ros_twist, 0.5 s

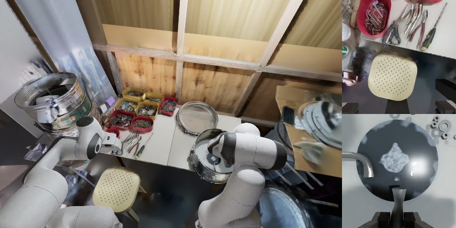R 396 -467 46, -1 0 -100, 100 -5 -1, 13. L 329 300 301, 0 0 -100, 0 -100 0, 78. Camera -74 -35 1114, 64 -4 -77, -3 -100 3

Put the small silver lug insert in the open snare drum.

right_twist: {linear: {x: 0.001, y: 0.000, z: -0.027}, angular: {x: -0.01, y: 0.00, z: 0.00}}
right_gripper: {position: 0.031}
left_twist: {linear: {x: 0.000, y: 0.000, z: 0.000}, angular: {x: 0.00, y: 0.00, z: 0.00}}
left_gripper: {position: 0.078}
